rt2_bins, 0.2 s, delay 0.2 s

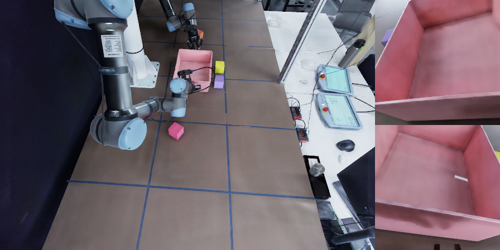R 390 -186 65, 25 65 -72, 95 -3 31, 20. L 392 198 65, 25 -65 -72, -95 -2 -31, 20. Camera 412 -1133 1017, -4 58 -82, 100 7 0

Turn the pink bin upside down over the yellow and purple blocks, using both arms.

0 127 130 128 128 128 128 196 126 126 127 128 128 128 196
